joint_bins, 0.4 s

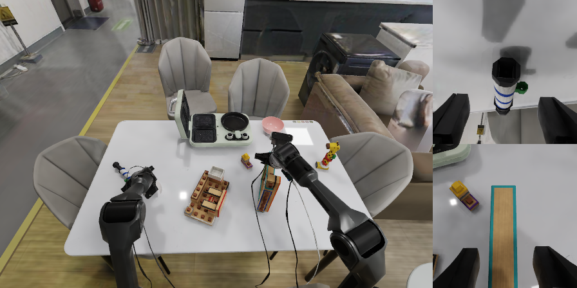R joints 23 101 -97 -24 63 46, 435 -176 236, 55 -15 -82, -28 -96 -1, 43. L joints 1 119 -76 57 31 88, 482 415 57, 47 49 -74, -75 66 -4, 55. Camera -74 79 875, 69 -4 -73, -3 -100 2

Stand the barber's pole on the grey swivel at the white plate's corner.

128 128 128 128 128 128 131 132 140 121 136 125 122 167
